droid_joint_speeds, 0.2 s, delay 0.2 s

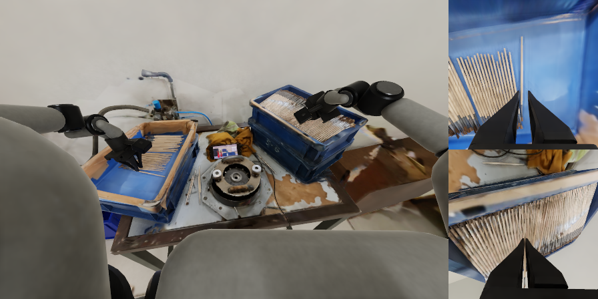R joints -22 64 -12 -122 -34 1 -73, 583 -268 255, 47 2 -88, 79 45 43, 3. L joints -68 67 -82 -71 11 -26 -69, 414 374 158, -18 -25 -95, -96 26 11, 15. Torso joints 680. Base. Camera 66 60 607, 70 1 -71, 1 -100 0

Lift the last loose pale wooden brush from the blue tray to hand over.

[0.01, 0.00, 0.00, 0.00, -0.02, 0.00, 0.02, 1.00, 0.03, -0.02, 0.01, 0.04, -0.02, -0.02, 0.02, 0.82, 0.000, 0.000, 0.000, 0.00]
